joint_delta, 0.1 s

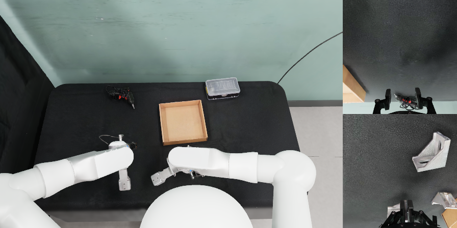R joints 81 13 -105 -89 -11 60 76, 394 -47 47, 16 -20 -97, 93 36 8, 6. L joints -104 47 128 -106 42 -6 -51, 488 228 101, 49 5 -87, -10 100 0, 46. Camera 36 39 1186, 48 0 -88, -1 -100 -1

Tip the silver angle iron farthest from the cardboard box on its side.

R526411424564498503534494 L500500500500500500500501
